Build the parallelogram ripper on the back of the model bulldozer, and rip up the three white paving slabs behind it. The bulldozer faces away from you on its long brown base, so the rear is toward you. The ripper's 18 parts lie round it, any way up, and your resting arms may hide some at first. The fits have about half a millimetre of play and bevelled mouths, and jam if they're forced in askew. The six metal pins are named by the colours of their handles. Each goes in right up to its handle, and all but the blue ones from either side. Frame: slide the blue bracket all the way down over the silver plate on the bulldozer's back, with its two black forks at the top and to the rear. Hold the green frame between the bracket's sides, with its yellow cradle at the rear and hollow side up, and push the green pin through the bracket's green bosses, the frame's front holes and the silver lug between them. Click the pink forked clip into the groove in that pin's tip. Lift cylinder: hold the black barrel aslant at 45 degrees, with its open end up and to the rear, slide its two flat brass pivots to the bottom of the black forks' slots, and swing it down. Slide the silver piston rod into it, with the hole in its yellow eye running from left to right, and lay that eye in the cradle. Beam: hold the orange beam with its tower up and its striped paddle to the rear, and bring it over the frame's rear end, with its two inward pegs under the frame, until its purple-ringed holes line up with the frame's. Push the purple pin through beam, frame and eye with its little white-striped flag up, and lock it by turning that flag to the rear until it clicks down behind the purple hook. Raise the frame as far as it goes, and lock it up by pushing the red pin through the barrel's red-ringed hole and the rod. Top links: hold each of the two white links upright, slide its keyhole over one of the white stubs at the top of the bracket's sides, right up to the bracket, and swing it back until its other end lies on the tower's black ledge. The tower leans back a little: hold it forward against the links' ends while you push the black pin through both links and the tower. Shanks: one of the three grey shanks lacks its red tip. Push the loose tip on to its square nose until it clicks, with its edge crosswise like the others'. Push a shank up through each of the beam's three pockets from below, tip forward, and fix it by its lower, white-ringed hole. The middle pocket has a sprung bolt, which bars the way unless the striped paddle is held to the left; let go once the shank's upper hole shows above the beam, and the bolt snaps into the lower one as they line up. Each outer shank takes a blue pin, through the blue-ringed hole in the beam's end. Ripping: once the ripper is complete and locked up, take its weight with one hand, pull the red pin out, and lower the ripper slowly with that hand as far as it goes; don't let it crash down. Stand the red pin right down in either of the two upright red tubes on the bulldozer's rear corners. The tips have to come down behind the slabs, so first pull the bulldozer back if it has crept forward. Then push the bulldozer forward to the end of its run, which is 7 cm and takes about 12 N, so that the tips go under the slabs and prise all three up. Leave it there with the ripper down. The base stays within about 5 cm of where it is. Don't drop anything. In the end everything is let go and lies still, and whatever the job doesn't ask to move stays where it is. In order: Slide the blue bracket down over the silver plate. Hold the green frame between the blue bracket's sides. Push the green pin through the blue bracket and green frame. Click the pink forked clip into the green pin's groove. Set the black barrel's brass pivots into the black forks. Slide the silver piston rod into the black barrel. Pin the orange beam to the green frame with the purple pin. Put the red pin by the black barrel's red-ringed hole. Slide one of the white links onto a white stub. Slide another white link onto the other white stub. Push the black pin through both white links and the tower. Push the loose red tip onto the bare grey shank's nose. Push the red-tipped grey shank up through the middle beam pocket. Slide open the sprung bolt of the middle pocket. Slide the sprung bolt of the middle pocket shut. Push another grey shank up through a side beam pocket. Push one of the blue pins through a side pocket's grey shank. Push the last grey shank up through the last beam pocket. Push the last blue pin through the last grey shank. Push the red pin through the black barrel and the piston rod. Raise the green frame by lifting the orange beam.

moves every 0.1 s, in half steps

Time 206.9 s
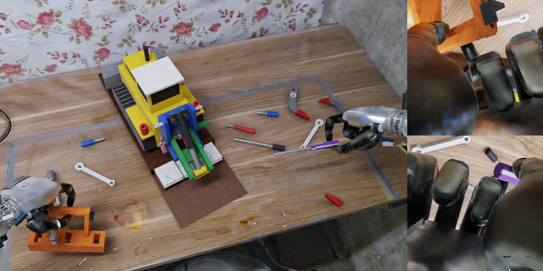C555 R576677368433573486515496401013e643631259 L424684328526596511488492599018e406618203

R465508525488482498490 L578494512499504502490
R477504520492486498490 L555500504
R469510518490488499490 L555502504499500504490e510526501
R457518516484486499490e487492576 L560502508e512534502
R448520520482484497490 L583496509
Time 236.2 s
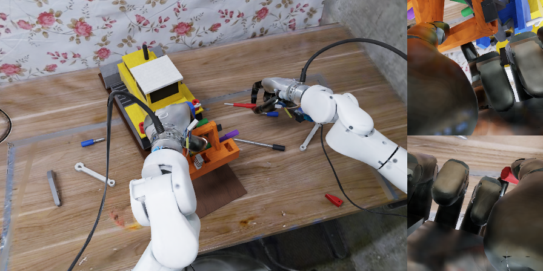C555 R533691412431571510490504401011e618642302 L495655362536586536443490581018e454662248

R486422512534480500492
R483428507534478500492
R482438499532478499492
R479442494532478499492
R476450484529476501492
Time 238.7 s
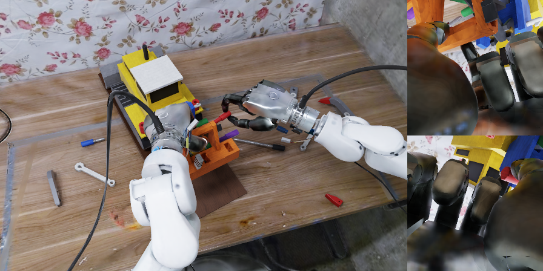C555 R513668384416555502544569442010e630635295 L495655362536586536443490581018e454662248

R499506497
R501506498
R501504498
R501504498
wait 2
R499506497487502494492
R498508499475504486492
R496500499471504485492
R496494501471504485492
R496496501471504485492
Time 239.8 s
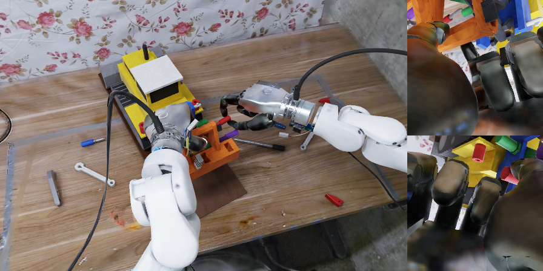C555 R513672383423563490548547426010e631632297 L495655362536586536443490581018e454662248

R494494500472504483492
R493494502471506485492
R491494503471506485492
R491496503471504485492
R489494503471504485493
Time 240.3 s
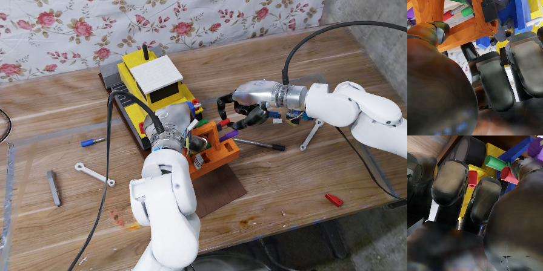C555 R512674382432569475549517415010e627631303 L495655362536586536443490581018e454662248

R491494503471506487493
R492494506471506487493
R493492508483504493493
R493488510
R497494503
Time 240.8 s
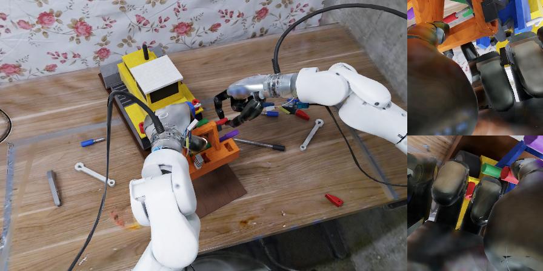C555 R511674383436569466547500412010e623631309 L495655362536586536443490581018e454662248

hold
hold
R495498496
R490498493
R486498490
R486498490
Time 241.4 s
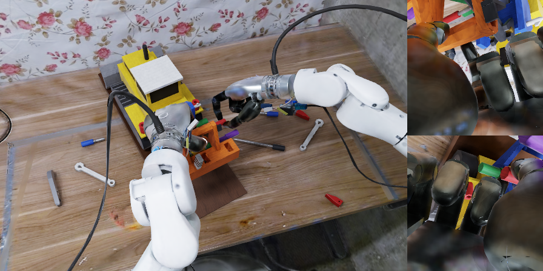C555 R509674382436569466547499412010e622632309 L495655362536586536443490581018e454662248

R486498490
R486498490
R485498487
R483498486
R484498485
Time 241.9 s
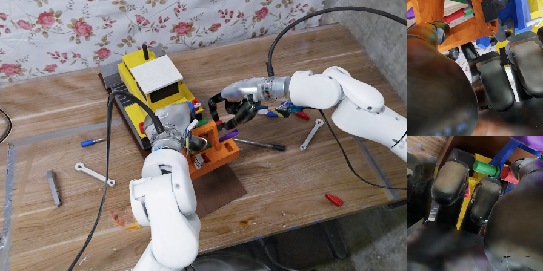C555 R507674381436569467546499411010e621632309 L495655362536586536443489581018e454662248

R484498485
R482498484
R485498487
R487498488
R487498488
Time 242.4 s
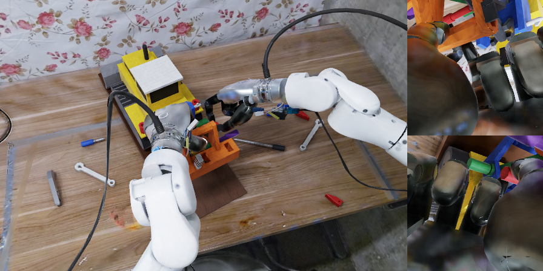C555 R505673380436569467546499411010e620633309 L495655362536586536443489581018e454663248

R491498489
R494500492
R496500492
R496500492
R496500492
R496500492
R496500492
R496500492
R495500494
R495500494
R495500494
R495500494
R495500494
R495500494
R495500494
R495500494
R495500494
R495500494
R497500497500498500514 L501504496504500501490
R499500497500498500510 L504508493508500502490
R499500497500500500506 L505510489507500504490
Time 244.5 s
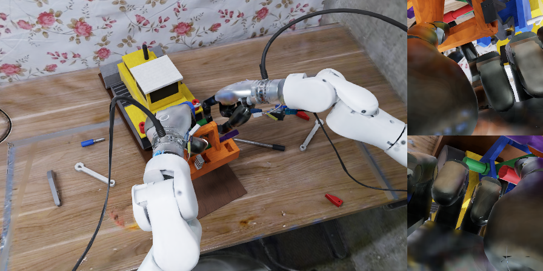C555 R504673378437569466547500412016e620633309 L496655362535585539443486581018e454663246

R503502503500502500517 L506514487505502504490
R505504504500502500517 L506516487506502506490
R508504507500502500509 L507516485505500506490
R508502509 L505514489
R507500511 L504510493
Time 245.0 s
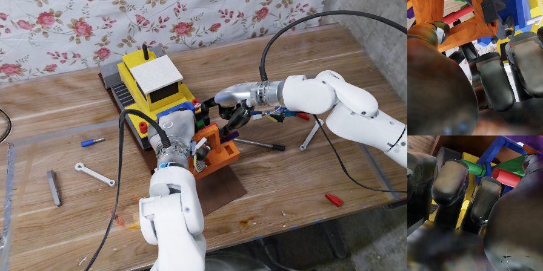C555 R503674377437569465548499412031e620634309 L496657360532584543443480580018e454664242

R507500513 L502508494
R507500513 L502510494
R507500511 L502510494
R506500508 L504508495
R503500505 L504508495
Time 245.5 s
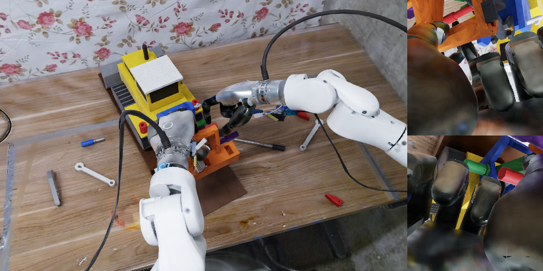C555 R504674378436569466547500412031e620633309 L496657360532584544443480580018e453664241

L503508497
L503508497
L501504498500502500514
L500500500500500500506
L498500499500500500511
L498508499498500499507
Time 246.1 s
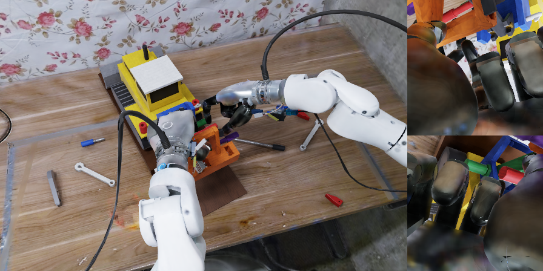C555 R504674379436569466547500411031e620633309 L496656360532584544443479580024e453664241

L497510497498500499512
L495512496498500499510
L497512497497500501505
L498512499
L500510500
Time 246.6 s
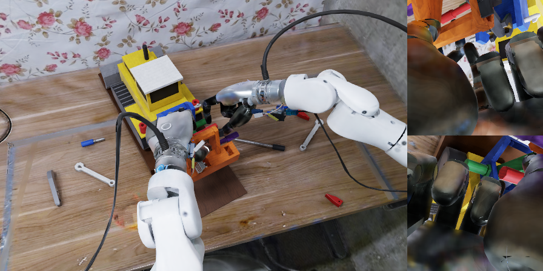C555 R504674379436569466547500411031e620633309 L496656359532584545443479580033e453664240

L500510500
L500510500
L500508500
L500506500
hold
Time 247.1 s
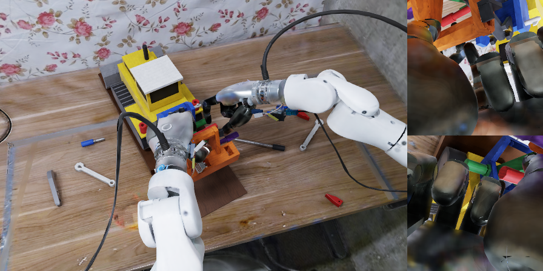C555 R504674379436569466547500411031e621633309 L496657359532584544443480580033e452664240

hold
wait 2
R516478509499500502500 L489478488
R530458518497502503500 L476456476
R528448523493506510500 L452444479503504503500
R516448517489508515500 L438452483505508506500
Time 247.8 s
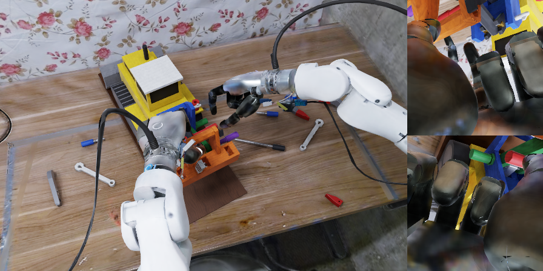C555 R508666381432564465545498411031e622631309 L491651355533585542446480582033e447662240

R507456513488508517500 L428460484503508509500
R505462510486510517500 L426462483503508509500
R501464509486510519500 L423464485503508509500
R498462508486510519500 L419464485505506510500
R500476506490506512500 L440474490504502508500
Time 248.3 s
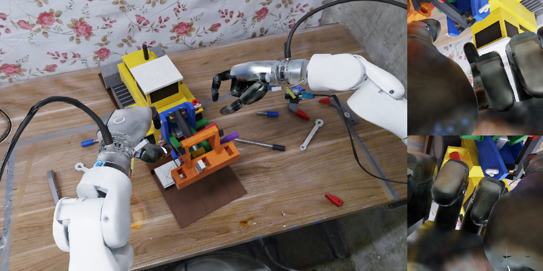C555 R508656383421549464538494408031e623632307 L475644352530586540455476586033e431656233

R498476506492506512505 L443476489504504508500e447466467
R497468503488508517505 L440474486504508508500e443458460
R496462505486510519500 L419466485505506512500
R497474503492506512500 L440476490501504509500
R492470500494508513500 L440478490502504507500
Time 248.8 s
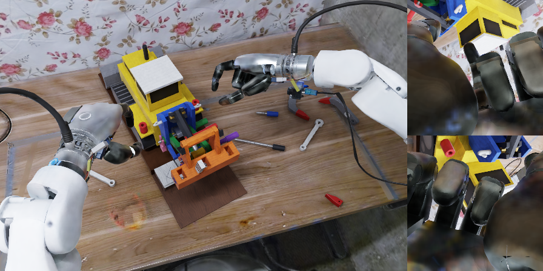C555 R507649385413535466533490406035e622634306 L463638348528588539463472589033e421648225

R487462496490512518500 L435476486502508507500
R485458495490512520500 L417470485503506509500
R489474495492506512500 L438478491504502508500
R484472491495510511500 L440478492502502507500
R476460489496516513500 L440478486501508509500
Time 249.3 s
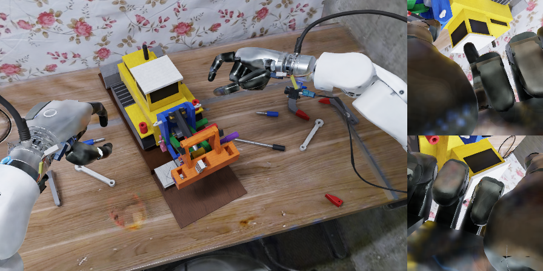C555 R504641385406521474524487404035e621638303 L449633345526589538472469591033e417644219

R469454480497518516500 L421470486503506511500
R476470482499510510500 L442480491502502507500
R467474477500512506500 L442480491500504506500
R457472476503520505500 L440478486500508506500
R443466461505520506500 L421470486503508509500
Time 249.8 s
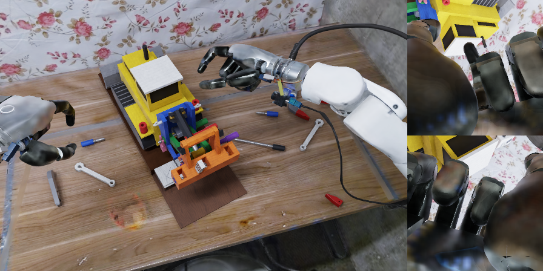C555 R497634382402515491508488401035e617644301 L435628341523590537481467592033e414639216

R456478466501510504500 L444478491502504507500
R449490468499508502500 L442478491502504507496
R439500473499514497500 L440474486502508507500
R419500458499512497500 L423468485501508509500
R439494467501506498500 L446476492502504507500
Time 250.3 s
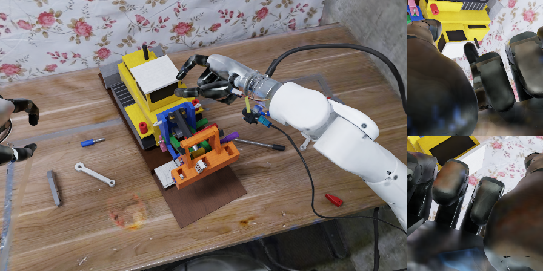C555 R484634377401516503495487401035e604649304 L421622338520591537489465593032e410634217

R440504469497504497500 L473488498
R438516477496506492500 L496496501e495490494
R423522466494504492500 Le496490492
R446512477
R446516477495502494500
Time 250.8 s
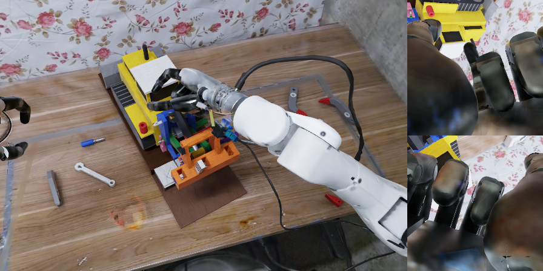C555 R471638372403522508489484402035e590650309 L419621338519591537490464593032e409632216

R445528483494504492500
R429534472495500494500
R455520482496502492500
R477510487495502494500e509436572
R478508504499508489500e492432573
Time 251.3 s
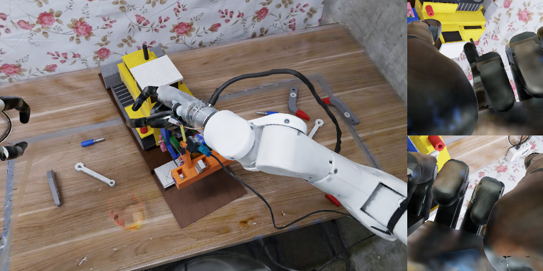C555 R460645366404527507487479403035e581646315 L419621338519591537489464593032e409632216

R460520507500510487500e456446555
R443530495498506487500
R454520492499502491500
R458528487499502491500
R457544489497504489500
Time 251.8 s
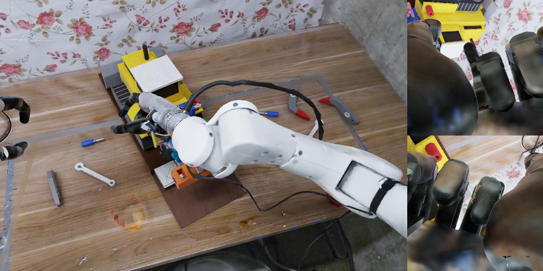C555 R450653366407536512479479404035e571639322 L419621338519591537489464593032e409632216

R450558480494502486500
R465538485497502491500
R470540489499502491500
R469556491498502487500
R465570485496500484500
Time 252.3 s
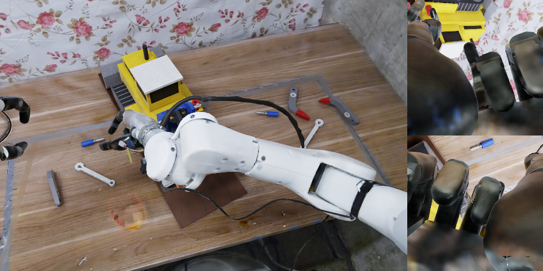C555 R442666363412546513475479406035e559638320 L419621338519591537489464593032e409632216

R474546490497500491500
R480548492499500491500
R480560496500500487500
R480574490498500485500e459502477
R485548493499500489500e469506478
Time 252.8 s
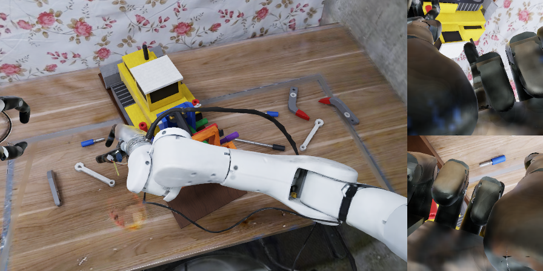C555 R437679363417555514472482406035e551636318 L419621338519591537489464593032e409632216

R486554485497500489500
R485568489498500487500
R484574491498500485500
R487550494499500489500
R489538495500500492500
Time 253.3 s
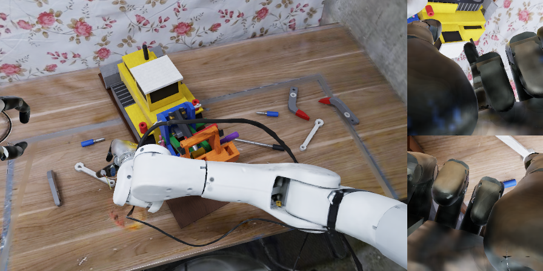C555 R434693361424563514470483406035e543635314 L419621338519591537489464593032e409632216

R489536496500500494500
R491538495500498494500
R492530498500498494500
R494522498
R492516500501500496500
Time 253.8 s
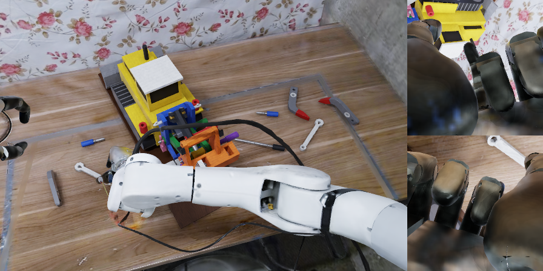C555 R433700361427567513469485406035e539633312 L419621338519591537489464593032e409632216

R494516498e483498486
R493514496499500497500
R494518494497500497500
R495516496
R496508499
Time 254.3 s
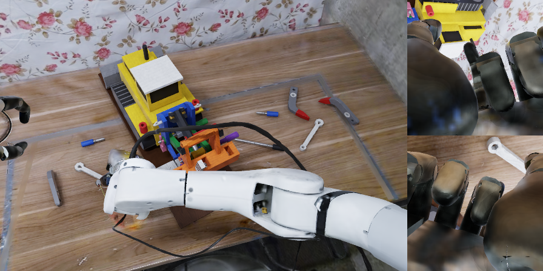C555 R432704360429569513469485406035e536632310 L419621338519591537489464593032e409632216

R498504499
hold
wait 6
R513520500
R525542501
R523538499
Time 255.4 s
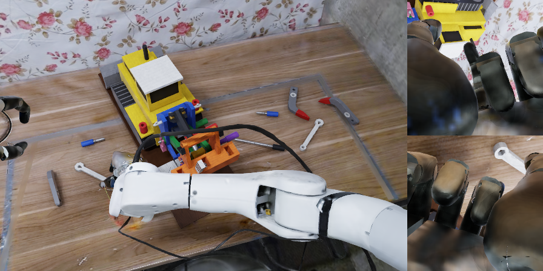C555 R434708361428568513469486406035e538634310 L419621338519591537489464593032e409632216

R520536498
R513532498
R517538499
R513526500
R502520501
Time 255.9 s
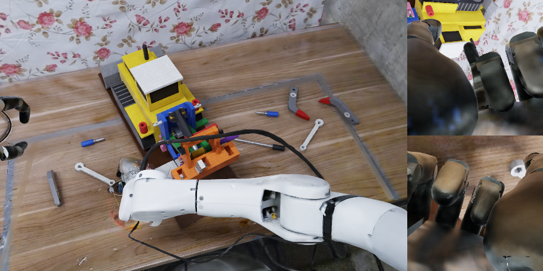C555 R437715361428568513469485406035e540637310 L419621338519591537489464593032e409632216

R493518502501500498500
R490514499
R487508500
R487506502
R487508502
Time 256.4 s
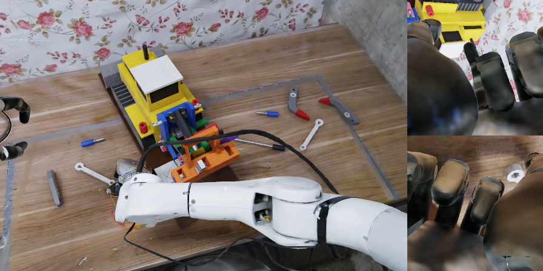C555 R434717362429569513469486406035e536635308 L419621338519591537489464593032e409632216

R491510501
R500500500
R500500500
hold
hold
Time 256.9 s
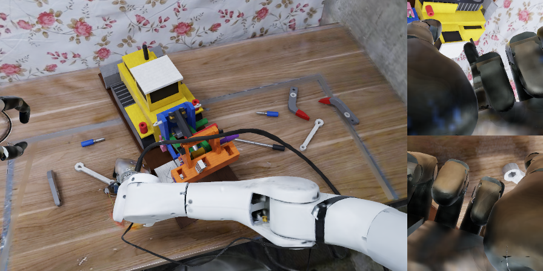C555 R433717362429569513469486406035e535634307 L419621338519591537489464593032e409632216

R506490500
R511478499
R513470498
R513470498
R516472496
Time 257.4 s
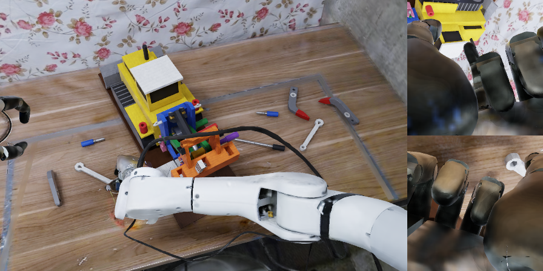C555 R436712361429569513469486406035e539635310 L419621338519591537489464593032e409632216

R515472498
R516472496
R514470496
R509482499
R503494499
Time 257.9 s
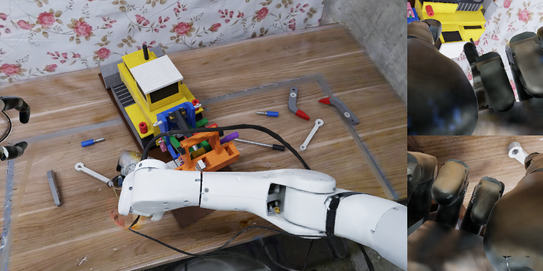C555 R438706361429569513469486406035e542636312 L419621338519591537489464593032e409632216

R503500499
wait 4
R493512502
R486524504
R482528503
R485522502
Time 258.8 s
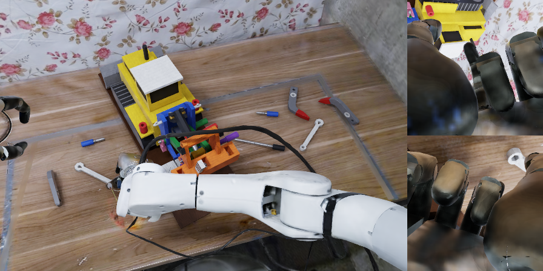C555 R437710361429569513469485406035e540636311 L419621338519591537489464593032e409632216

R487518500
R491510501
R492508500
R491508501
R489512501
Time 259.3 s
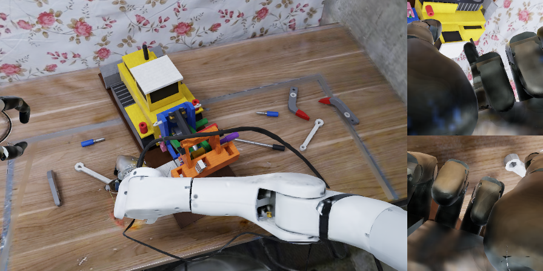C555 R435713361429569513469485406035e538635309 L419621338519591537489464593032e409632216

R489512501
R491510501
R494504500
hold
R496498501
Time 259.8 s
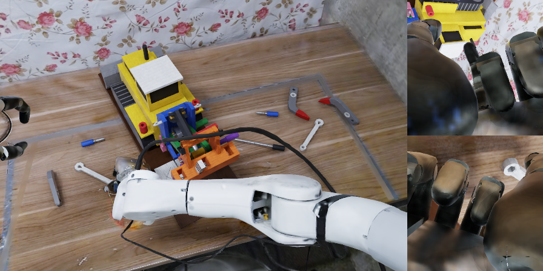C555 R434715362429569513469486406035e536634308 L419621338519591537489464593032e409632216

hold
hold
hold
R498502499
R498506499
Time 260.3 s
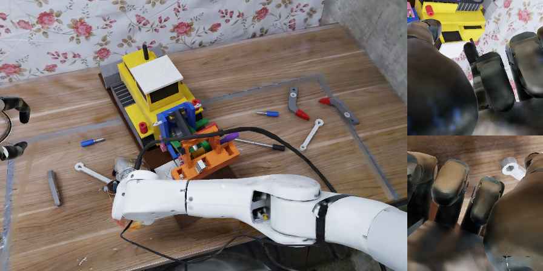C555 R433715362429569513469486406035e535634308 L419621338519591537489464593032e409632216

R500510500
R500510500501500503500
R500510500
R503514499
R503512499
